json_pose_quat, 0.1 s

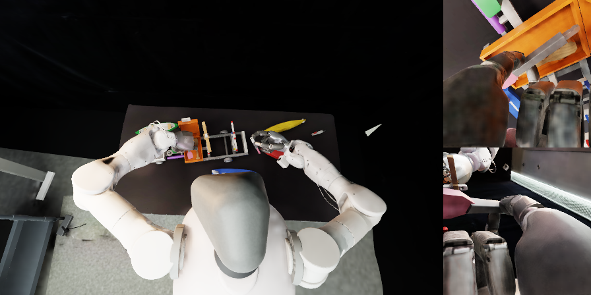R 431 -88 232, -32 91 27, -76 -41 50, 8, tips -39 -89 189, -36 -106 193, -20 -80 98, 0 -81 92, 18 -88 81. L 433 220 83, 15 6 -99, 35 -94 0, 9, tips -38 87 187, -36 108 191, -16 79 100, 3 80 94, 21 85 83. Camera 67 45 1156, 34 1 -94, 4 -100 0
{"right": {"position": [0.431, -0.088, 0.232], "rotation": [0.270, -0.381, 0.471, 0.749], "gripper": 0.008, "thumb": [-0.039, -0.089, 0.189], "index": [-0.036, -0.106, 0.193], "middle": [-0.020, -0.080, 0.098], "ring": [0.000, -0.081, 0.092], "little": [0.018, -0.088, 0.081]}, "left": {"position": [0.433, 0.220, 0.083], "rotation": [0.017, -0.981, -0.176, -0.082], "gripper": 0.009, "thumb": [-0.038, 0.087, 0.187], "index": [-0.036, 0.108, 0.191], "middle": [-0.016, 0.079, 0.100], "ring": [0.003, 0.080, 0.094], "little": [0.021, 0.085, 0.083]}}

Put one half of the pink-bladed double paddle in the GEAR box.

{"right": {"rotation": [0.270, -0.381, 0.470, 0.749], "gripper": 0.000}, "left": {"position": [0.436, 0.219, 0.085], "rotation": [0.019, -0.981, -0.174, -0.088], "gripper": 0.000}}
